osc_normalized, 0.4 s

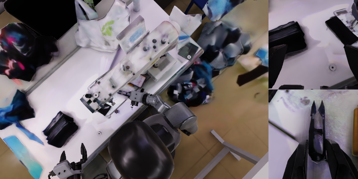R 177 -54 19, 64 46 -61, 58 -81 0, 22. L 154 290 190, 76 -26 -59, -32 -95 1, 82. Camera 147 -59 792, 5 -4 -100, -66 -75 0

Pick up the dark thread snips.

[-0.020, -0.015, 0.074, -0.001, -0.001, 0.002, 0.61, 0.000, 0.000, 0.000, 0.000, 0.000, 0.000, -1.00]
